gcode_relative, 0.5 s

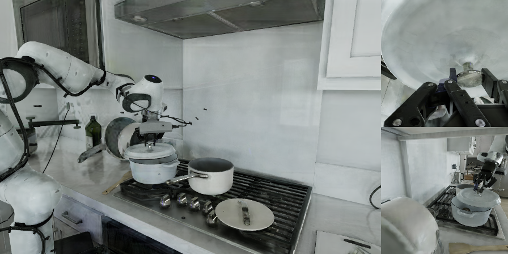R 479 182 226, 14 46 -88, -96 27 -1, 36. Camera 72 -816 489, 53 83 -17, 84 -54 0

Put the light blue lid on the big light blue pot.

G91 G1 X12.7 Y2.0 Z-8.3 A-0.4 B0.2 C-0.9 S0.0
